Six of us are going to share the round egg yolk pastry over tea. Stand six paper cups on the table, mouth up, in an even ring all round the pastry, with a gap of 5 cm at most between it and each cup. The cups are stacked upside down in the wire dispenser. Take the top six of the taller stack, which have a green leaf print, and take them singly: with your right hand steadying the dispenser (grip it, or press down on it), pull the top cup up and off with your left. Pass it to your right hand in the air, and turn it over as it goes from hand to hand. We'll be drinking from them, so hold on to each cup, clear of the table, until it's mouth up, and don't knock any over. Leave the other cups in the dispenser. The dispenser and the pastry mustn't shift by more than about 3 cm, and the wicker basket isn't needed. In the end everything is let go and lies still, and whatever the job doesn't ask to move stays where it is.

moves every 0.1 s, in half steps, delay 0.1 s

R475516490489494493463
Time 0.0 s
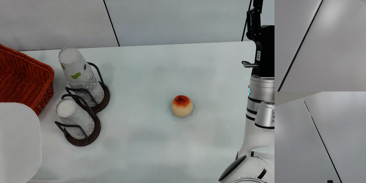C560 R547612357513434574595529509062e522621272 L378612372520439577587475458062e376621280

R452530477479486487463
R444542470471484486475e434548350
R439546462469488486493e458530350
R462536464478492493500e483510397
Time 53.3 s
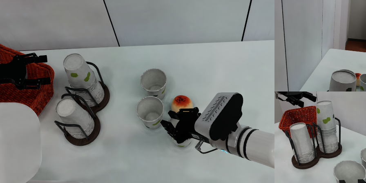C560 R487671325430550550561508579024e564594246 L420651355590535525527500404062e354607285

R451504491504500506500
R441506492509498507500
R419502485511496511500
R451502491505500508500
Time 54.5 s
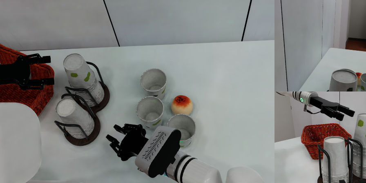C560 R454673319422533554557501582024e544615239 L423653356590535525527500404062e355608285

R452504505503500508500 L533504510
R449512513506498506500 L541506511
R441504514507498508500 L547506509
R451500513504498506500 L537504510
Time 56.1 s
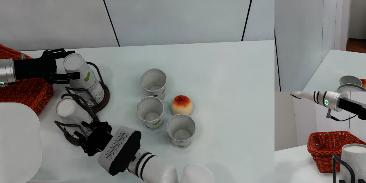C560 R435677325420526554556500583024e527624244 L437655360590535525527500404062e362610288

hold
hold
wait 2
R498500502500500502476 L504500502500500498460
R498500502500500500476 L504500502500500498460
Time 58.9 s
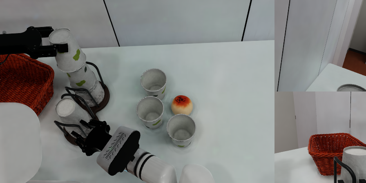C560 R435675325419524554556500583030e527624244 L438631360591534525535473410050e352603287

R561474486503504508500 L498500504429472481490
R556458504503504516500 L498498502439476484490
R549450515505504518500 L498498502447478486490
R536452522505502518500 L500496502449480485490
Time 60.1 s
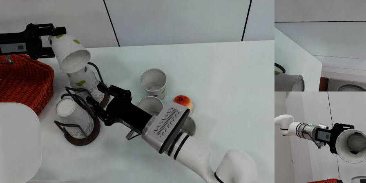C560 R452647334418493557557510582033e534622246 L438631360591534525532406515050e348597289

R518452535505504516500 L498498500451482485490
R521442545505504518500 L498500500447480486490
R512466527503502512500e506498524 L500498502469488492490
R514466529503502512500 L502496502467488492490
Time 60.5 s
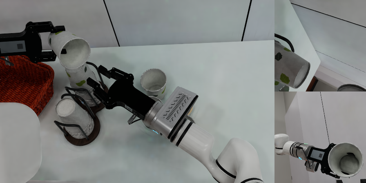C560 R455637340420482558556514582033e534622250 L438631360591534525520414547050e347595289

R518456535503502514500 L502496502451482487490
R523440545505504518500 L500496500447480486490
R512466527503502512500 L500496502469486490490
R494474534503502512500 L498498502492496497490
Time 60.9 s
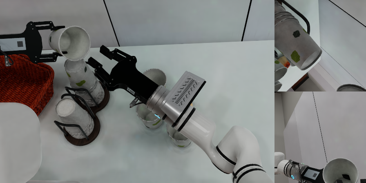C560 R458627346423472558555517582033e534622256 L438631360591535525506432573050e346593290

R485476543503502512500
R481470545503502514500
R484478535503502510500
R491488521
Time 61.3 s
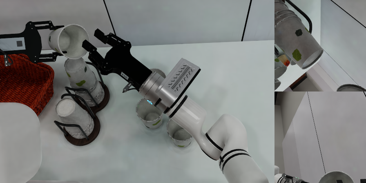C560 R455622353426464557554519582033e529622262 L437631360591534525505434575050e346593290

R489498517
R487506519
R485506519
R487506517e497494520
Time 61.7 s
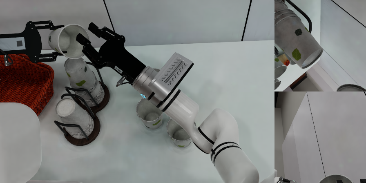C560 R452620356427463557554520582033e526622266 L438631360591534525505434575050e346593290

R491504515e501494520
R493506515
R495508516
R491506513
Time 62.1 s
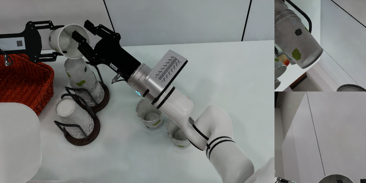C560 R450620358427463557554520582033e525621269 L438631360591534525505434575050e346593290

R495504510
R501506508
R503506508
R503504508
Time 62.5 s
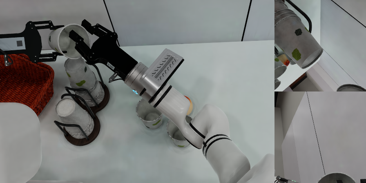C560 R449621359427463557554520582033e524621270 L438631360591534525505434575050e346593290

R502504506
R504506506
R504506506
R504506506
R504506506
R502506506
R502506506
R504504506
R504504506
R502504506
R505508508
R504508506
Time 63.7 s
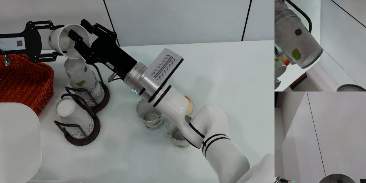C560 R448620359427462557554520582033e524621270 L438631360591534525505434575050e346593290

R504506506
R504504506
R502504506
R502504506
R504504506
R505508508498502500467
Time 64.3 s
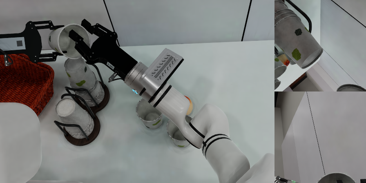C560 R449620359427462557554520582033e524621270 L438631360591534525505434575050e346593290

R505510510498502500467
R505508508498502500480
R502504504
R502504504
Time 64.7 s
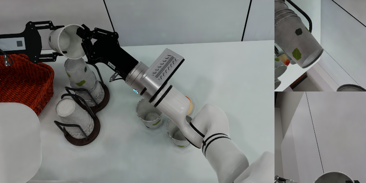C560 R449621359427463557554520582004e523621271 L438631360591534524505434575050e346593290

R502504504
R502504504
R502504504
R500504504
R500504504
R500502504
R502502504
R502504504
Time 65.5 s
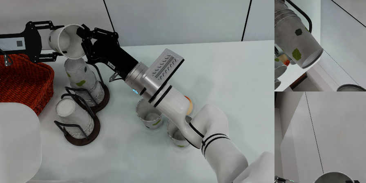C560 R449621360427462558554520582004e523621271 L438631360591534525505434575050e346593290

R502504502
R502502502
hold
R502502502
R500502502
R502502502 L500500500500500500514
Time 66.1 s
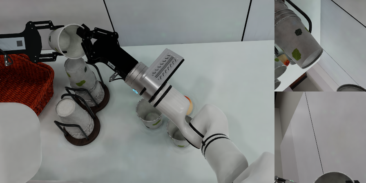C560 R449621360428462558554520581004e524621271 L438631360591534525505434575050e345593290

L498498500500500500514
R520494493498498498497 L471488492500500500512
R537486483 L445480484
R541492489500500496500 L443486486
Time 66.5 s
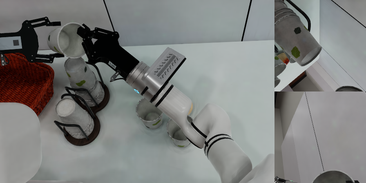C560 R451620358427463557553521582003e526621270 L435629359591533525504433574062e344592289

R550504495491494487500 L445488484
R562508496487486479498 L437482482
R564510500491492479498 L443486488
R555526510491492479498 L472496494531510510500
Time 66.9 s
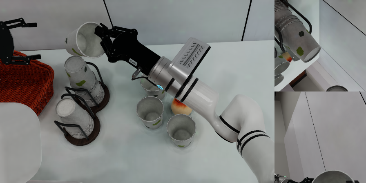C560 R461619357421472555550522583003e539616268 L424625356591533525504433574062e340589284

R551536515488490477498 L492502495561522518500
R554534522490492477498 L498504496557522516500
R549532521491494479498 L500506494555522516500
R554536522490494477498 L500506498563524520500
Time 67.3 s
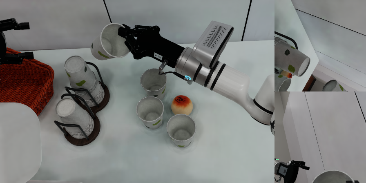C560 R472627360415491552549523584003e548607272 L421624356591533525523410537062e340590282

R554534522490496477498 L500506496557522518500
R552532523490498477498 L500506494557524516500
R554536522490498475498 L500504496563526518500
R556534524490500477498 L500506498557522516500
